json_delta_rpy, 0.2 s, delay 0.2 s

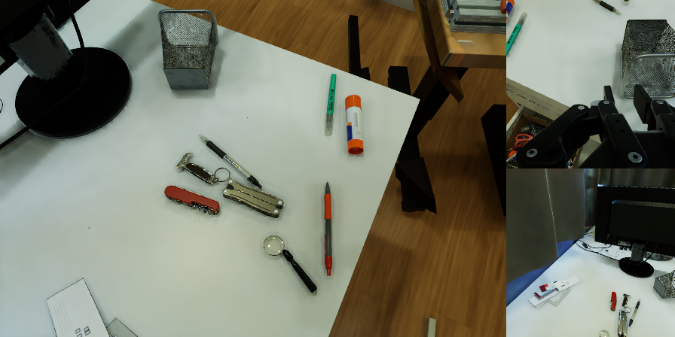R 213 -490 121, 78 4 -63, 6 -100 2, 27. Camera 811 -398 544, -46 -4 -89, -8 100 0

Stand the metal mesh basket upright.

{"arm": {"position": {"x": 4.0, "y": -3.0, "z": -3.2}, "rotation": {"roll": -0.2, "pitch": -0.3, "yaw": -1.1}, "grip": 0.32}}
